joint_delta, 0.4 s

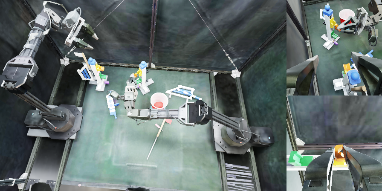R joints -3 51 -33 -92 82 20, 252 100 179, 100 9 -2, 2 4 100, 15. L joints 89 0 0 123 -99 -83, 327 291 340, -17 -83 -53, -98 20 0, 60. Camera -229 14 984, 42 2 -91, 8 -100 1

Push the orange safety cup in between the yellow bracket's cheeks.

R497489518497499510485 L500500500500500500501
